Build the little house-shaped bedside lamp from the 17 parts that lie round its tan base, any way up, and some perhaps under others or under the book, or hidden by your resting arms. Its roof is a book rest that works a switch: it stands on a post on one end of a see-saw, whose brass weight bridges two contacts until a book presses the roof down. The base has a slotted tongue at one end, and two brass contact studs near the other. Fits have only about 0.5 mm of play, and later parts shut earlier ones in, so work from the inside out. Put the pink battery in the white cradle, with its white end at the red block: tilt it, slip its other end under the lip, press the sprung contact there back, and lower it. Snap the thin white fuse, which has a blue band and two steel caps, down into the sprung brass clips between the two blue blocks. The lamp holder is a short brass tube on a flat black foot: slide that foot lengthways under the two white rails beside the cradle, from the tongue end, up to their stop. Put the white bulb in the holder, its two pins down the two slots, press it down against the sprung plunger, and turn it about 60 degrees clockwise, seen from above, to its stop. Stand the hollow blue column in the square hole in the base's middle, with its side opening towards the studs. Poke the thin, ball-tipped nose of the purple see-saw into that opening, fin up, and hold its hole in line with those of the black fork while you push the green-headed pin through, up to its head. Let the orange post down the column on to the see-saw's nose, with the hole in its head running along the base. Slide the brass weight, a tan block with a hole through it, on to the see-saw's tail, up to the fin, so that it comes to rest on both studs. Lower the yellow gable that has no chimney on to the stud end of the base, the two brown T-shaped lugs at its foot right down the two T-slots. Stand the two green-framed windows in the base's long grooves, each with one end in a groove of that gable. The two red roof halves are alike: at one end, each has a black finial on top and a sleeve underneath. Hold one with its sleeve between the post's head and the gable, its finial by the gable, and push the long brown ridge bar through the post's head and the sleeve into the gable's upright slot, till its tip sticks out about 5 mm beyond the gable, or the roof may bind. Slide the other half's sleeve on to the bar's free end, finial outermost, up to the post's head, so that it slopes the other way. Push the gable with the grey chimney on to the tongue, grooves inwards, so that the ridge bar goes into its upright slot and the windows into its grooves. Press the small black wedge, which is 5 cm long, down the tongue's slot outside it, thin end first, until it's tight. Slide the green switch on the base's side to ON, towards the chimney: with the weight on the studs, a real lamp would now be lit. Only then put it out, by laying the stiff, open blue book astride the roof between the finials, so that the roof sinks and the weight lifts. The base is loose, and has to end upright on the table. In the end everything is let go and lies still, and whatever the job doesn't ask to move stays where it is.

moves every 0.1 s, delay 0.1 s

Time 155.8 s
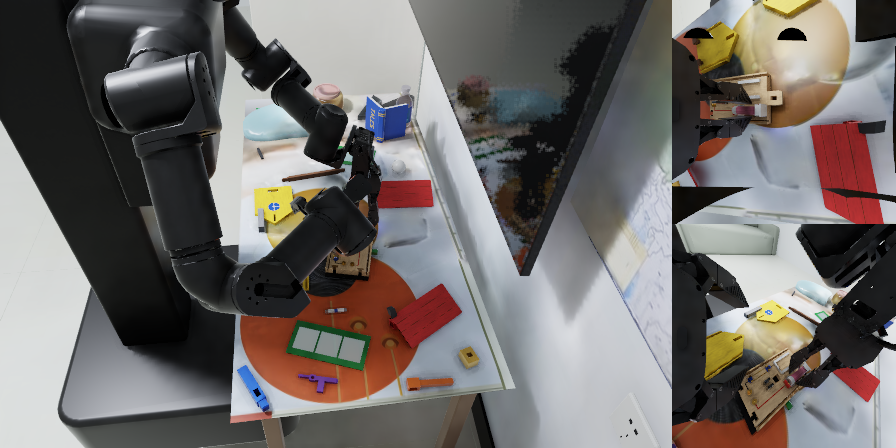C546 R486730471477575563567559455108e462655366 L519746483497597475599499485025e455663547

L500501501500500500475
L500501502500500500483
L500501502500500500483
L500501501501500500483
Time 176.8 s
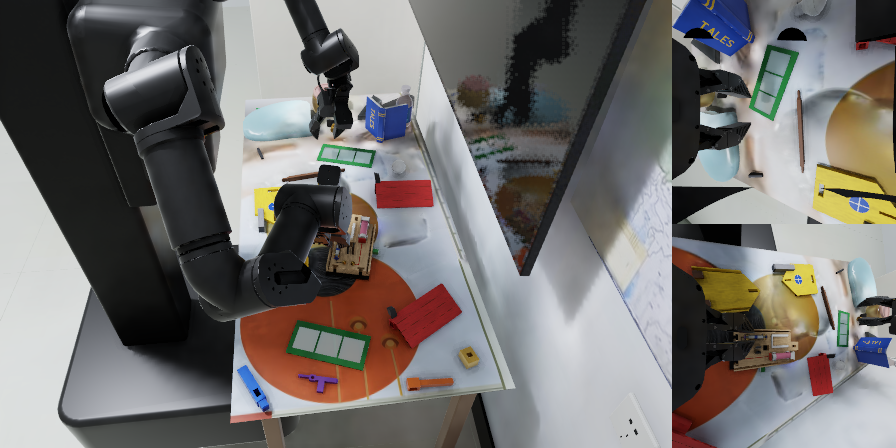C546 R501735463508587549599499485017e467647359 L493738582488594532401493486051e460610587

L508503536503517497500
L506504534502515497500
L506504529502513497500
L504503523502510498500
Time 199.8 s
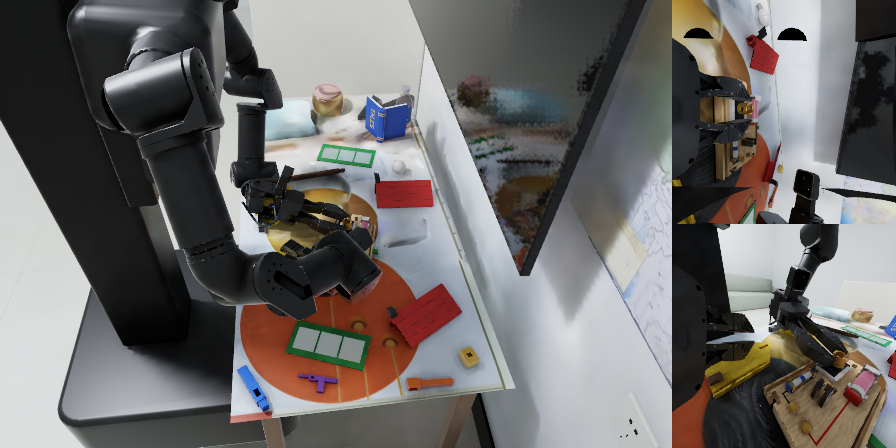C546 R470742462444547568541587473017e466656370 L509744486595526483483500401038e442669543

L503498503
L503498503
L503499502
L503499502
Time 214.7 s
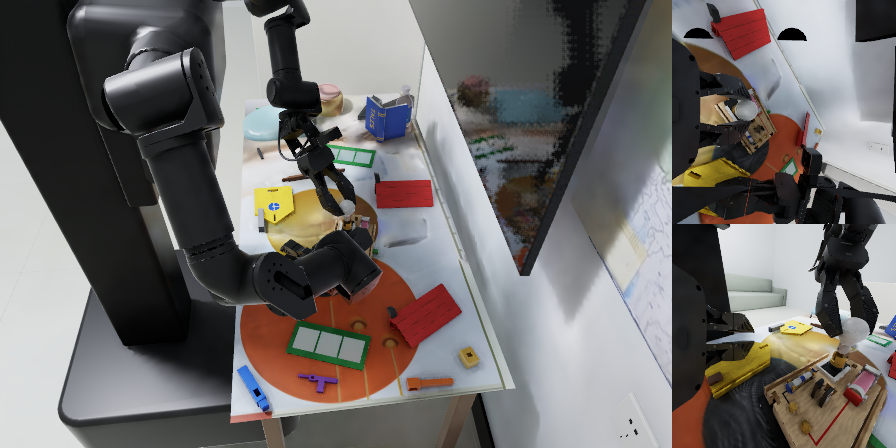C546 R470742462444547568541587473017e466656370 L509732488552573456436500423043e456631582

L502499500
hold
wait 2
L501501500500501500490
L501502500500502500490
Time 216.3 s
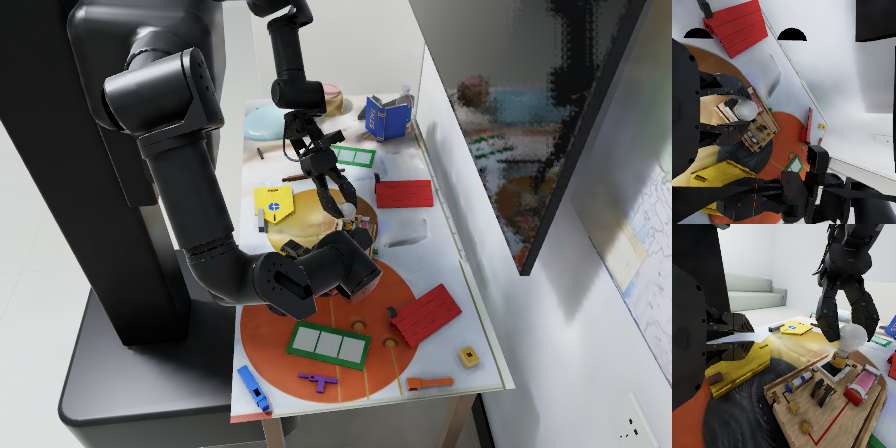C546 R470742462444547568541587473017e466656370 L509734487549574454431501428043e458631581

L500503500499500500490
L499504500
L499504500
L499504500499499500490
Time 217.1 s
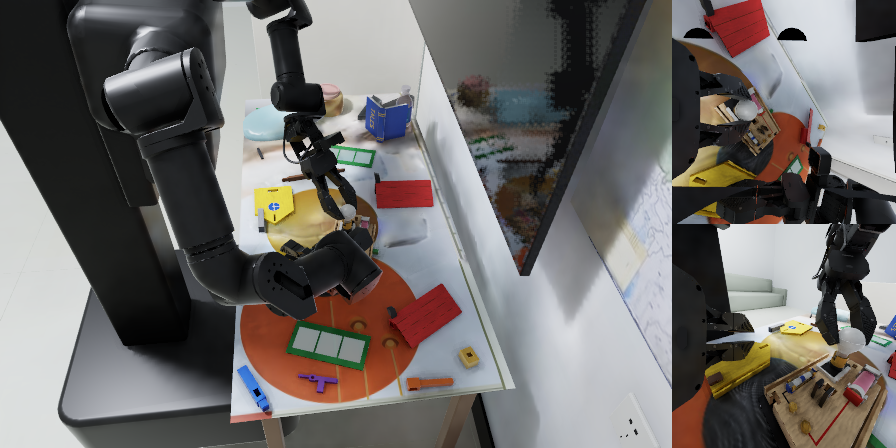C546 R470742462444547568541587473017e466656370 L509736488550573453431500427043e457632581

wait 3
L501501500
L501502500
L500503500
L500503501
L500503501
L500503501500499501490
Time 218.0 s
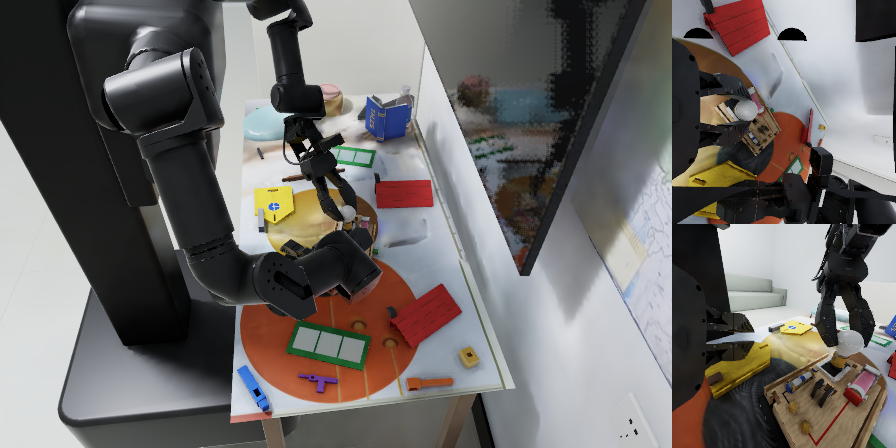C546 R470742462444547568541587473017e466656370 L509737488550573453431500427043e458633580

L501502501
L501502501
L500502501501503500490
L500501501500506500490
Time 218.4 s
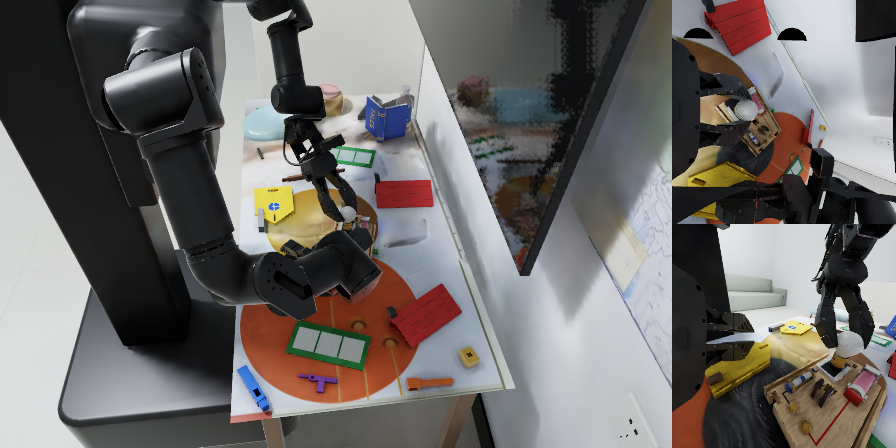C546 R470742462444547568541587473017e466656370 L509738488549573452431499427043e458633580

L501501502500511500490
L501501502501515500490
L501501503501517500490
L501501503501517500490
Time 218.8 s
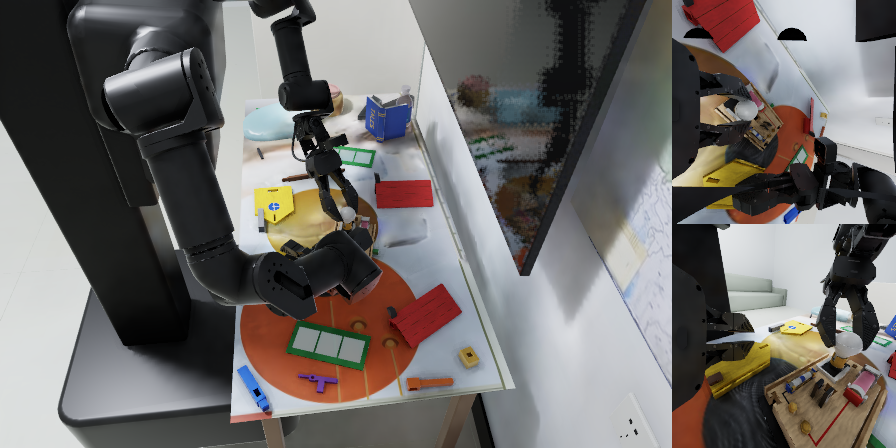C546 R470742462444547568541587473017e466656370 L509738487540573444419499441043e460631580

L502501503501517500490
L502501503501518500490
L502501503501518500490
L502501503500517499490
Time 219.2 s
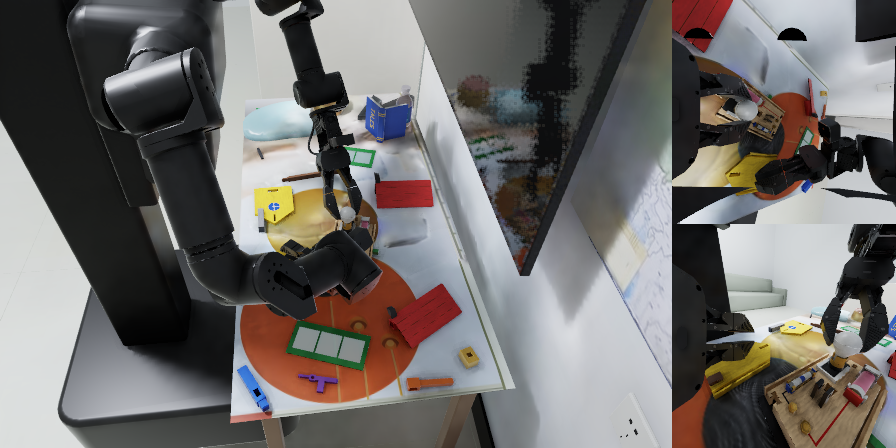C546 R470742462444547568541587473017e466656370 L509737487523573436406499465043e464629579

L502502503500517499490
L502502503501517500490
L502502503501518500490
L502501503501518500490
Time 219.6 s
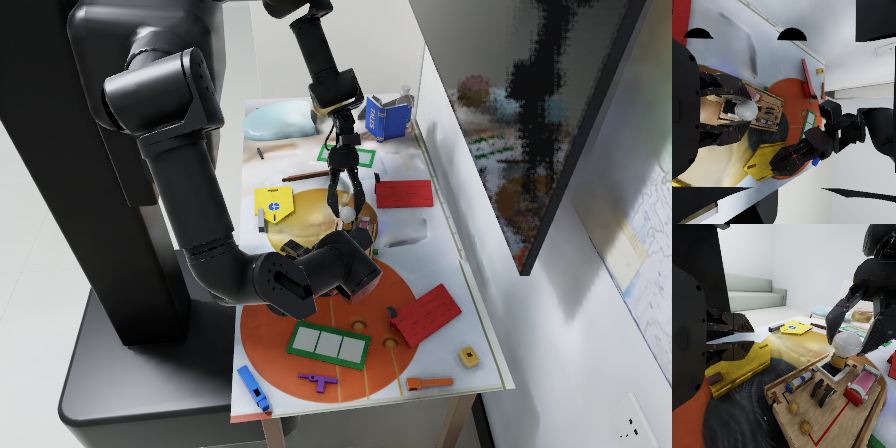C546 R470742462444547568541587473017e466656370 L509737487506572431400499491043e470629575

L503502503501517499490
L503502503501517499490
L503502503501517500490
L503502503501518500490
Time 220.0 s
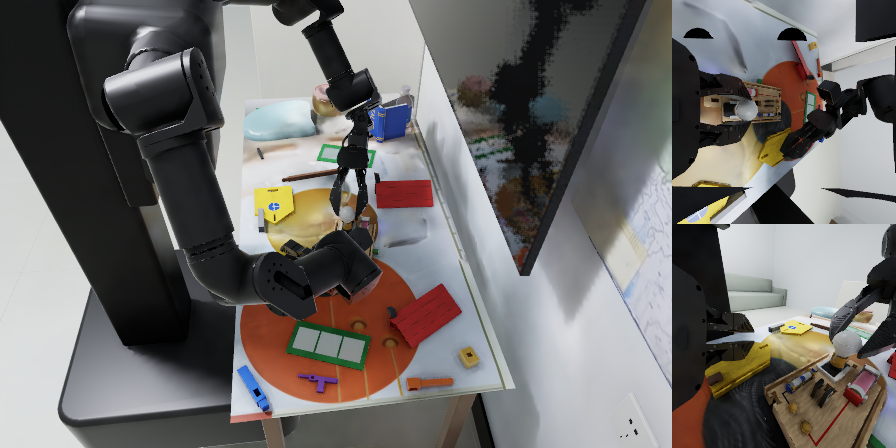C546 R470742462444547568541587473017e466656370 L508737487488572432402500518043e476631568

L503502503501514499490
L503503502500510499490
L502502502500508500490
L502502502501507500490
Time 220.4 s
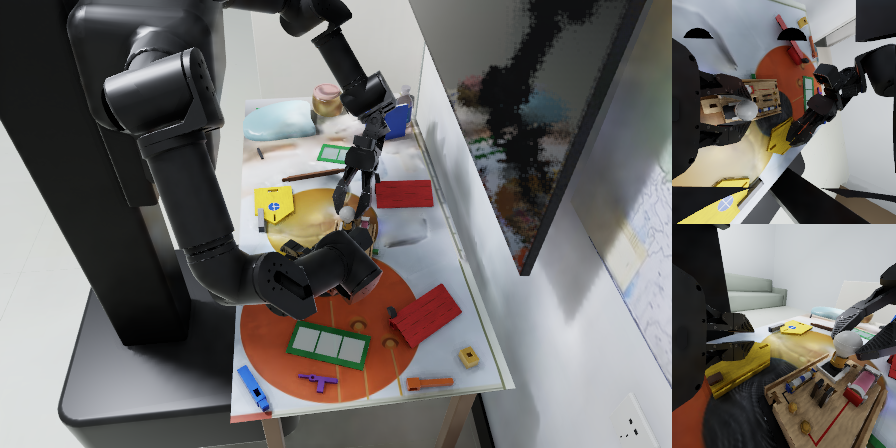C546 R470742462444547568541587473017e466656370 L509737487474572436407500537043e480634560

L502502502501504500490
L500502502
L500502502
L500502502
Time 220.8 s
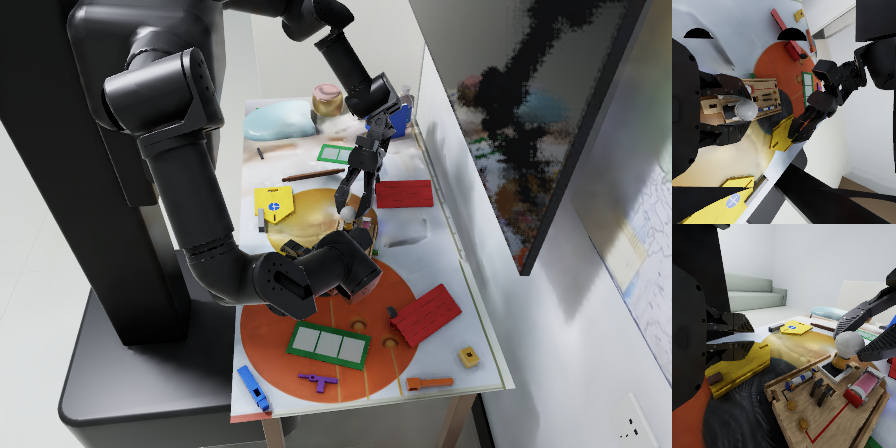C546 R470742462444547568541587473017e466656370 L509737487471572437409500542043e482635557

L500502502
L500502502
L500502502
L500502502
L500502502
L500502502
L500502502
L500502502
L500502502
R512492496498496497531 L500502502501499500515
R524484492496492493531 L500502502501499500515
R523486495497494494524 L499502502501500500513
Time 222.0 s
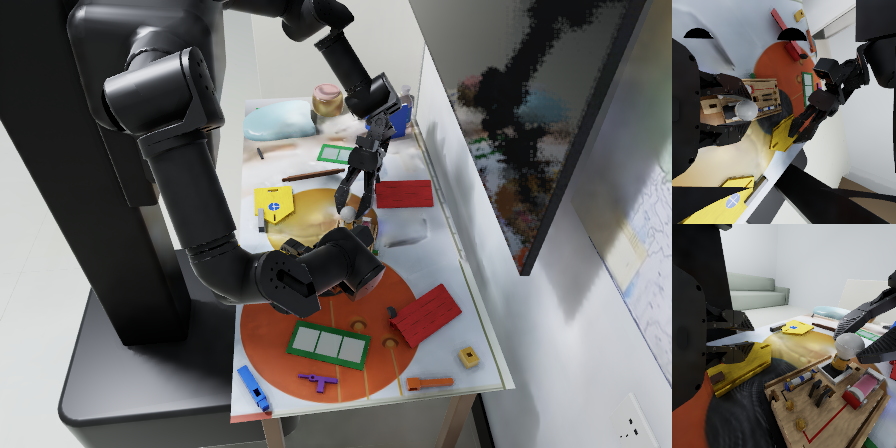C546 R472740461442549565544586473032e468655370 L509738487471573437409500542047e482635557

R507490487496492493509 L500500501500500500506
R496491476493488491500
R494489472492486489500 L502496503
R491489471493486489500 L502493506
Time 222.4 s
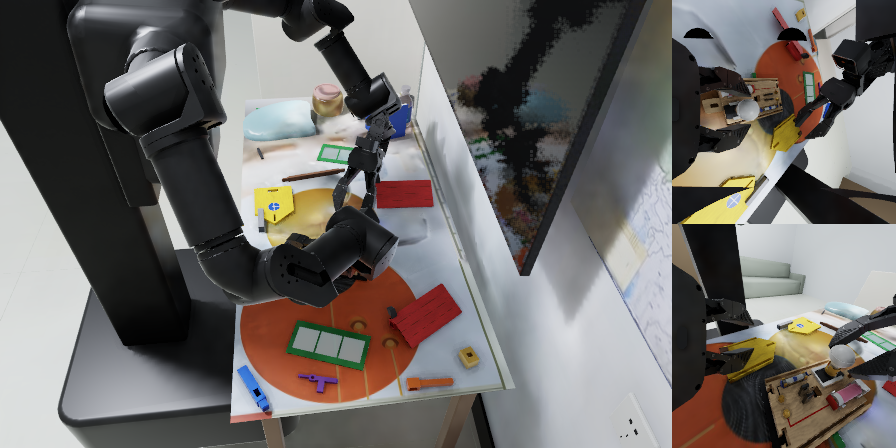C546 R474735454441561553557578474047e473650367 L509738488471573438409500542056e482635557

R487491470493485489500 L506487511
R486492469492485489500 L507483514
R485492470492486489500 L510477518
R485493469493486489500 L511473521
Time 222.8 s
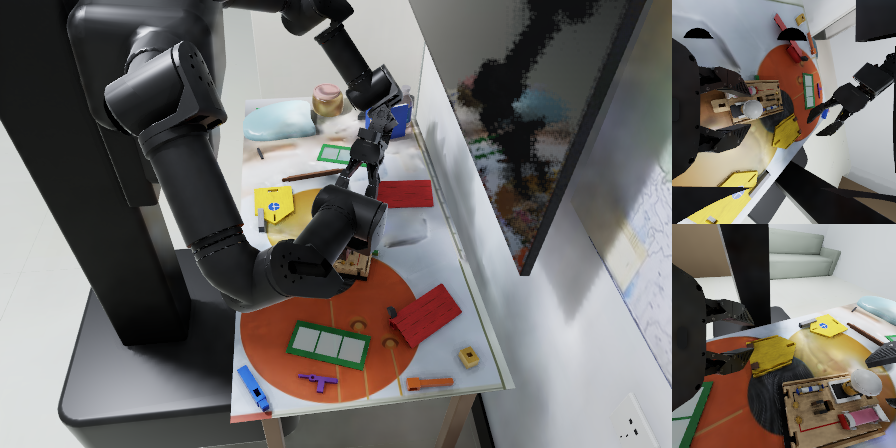C546 R470732442443575533573565480047e474645361 L511733492471573438409499542056e481632560

R483494468493486489500 L509482514
R483494468493486489500 L504493504
R482494469493485490500 L499498499
R482495469492485490500
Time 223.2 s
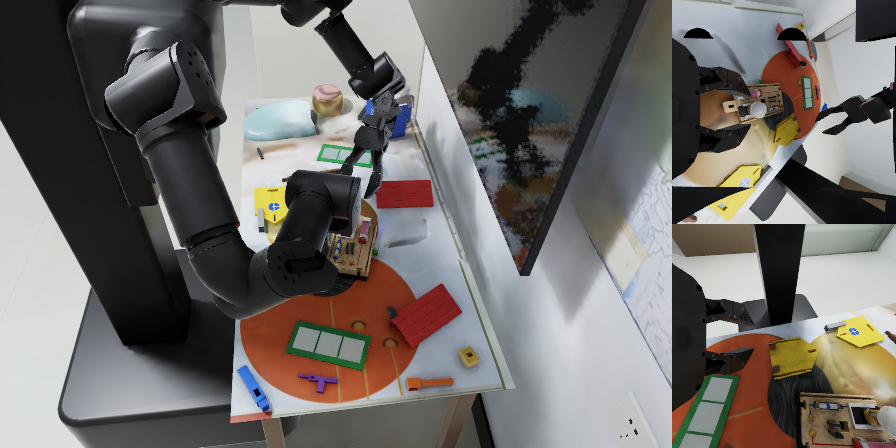C546 R463730429451586514586550490047e474640355 L513728497471573438409500541056e481628564

R482496469492486490500
R482496469493486490500e508488496 L501499501
R482497469493486490500e521481500 L501499501
R485497467492486489500
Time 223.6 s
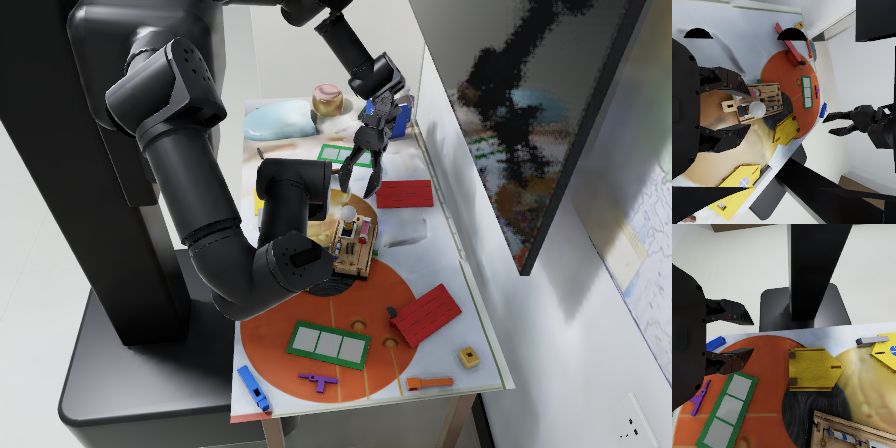C546 R456729416464593495593536504047e476637354 L513727497471573438409500542056e481628564

R488498467492486489500
R486499468492485490500
R486501468492485490500
R486502468492486491500
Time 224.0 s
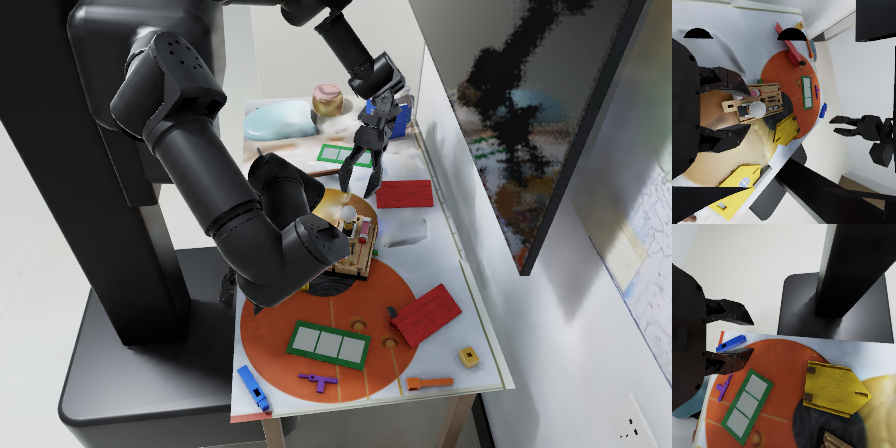C546 R451728404484597480596520520047e484633358 L513727497471573438409500542056e481628564

R485504467491486491500
R485505468491486491500e511511523
R485508468491486492500e513510527
R492509466491485491500
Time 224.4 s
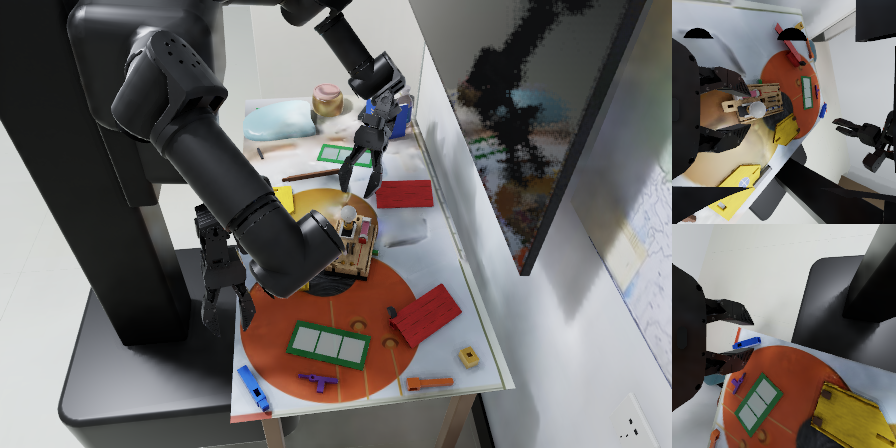C546 R446730392504595469593509537047e487638366 L513727497471573438409500542056e481628564

R499514469491485490500
R500517472492487491500e514513544
R503512483495491495500
R511511492497494497500
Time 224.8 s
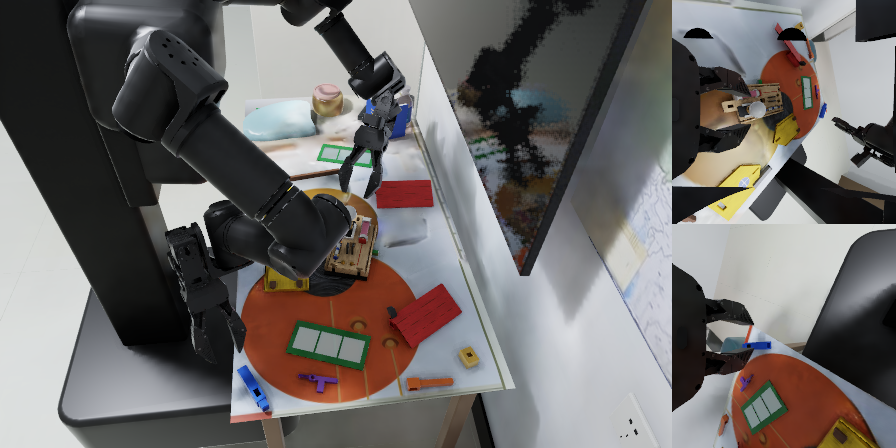C546 R446735381522589461585502552047e491643379 L513727497471573438409500542056e481628564

R513512497498497498500
R512511499e511497522
R509509500499499499500e512496526
R513507501500497497500
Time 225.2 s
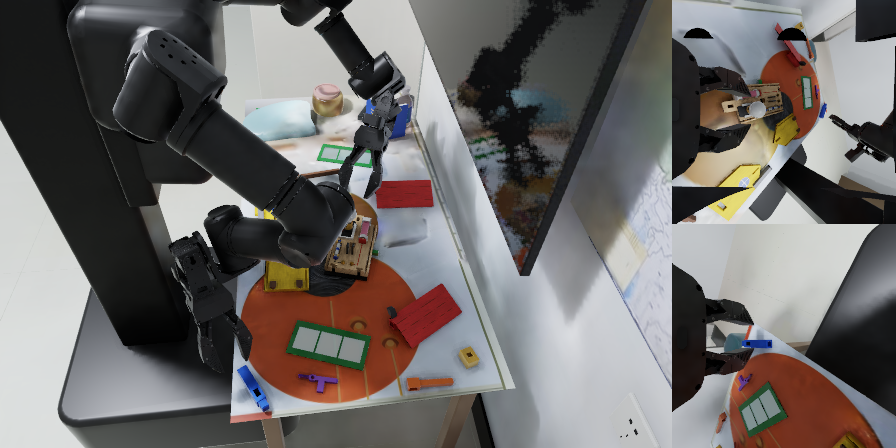C546 R450740380525588459583502555047e493643386 L513727497471573438409500542056e481628564

R508506498
R505505499
R505505499499499499500e504499511
R506505500e504499512
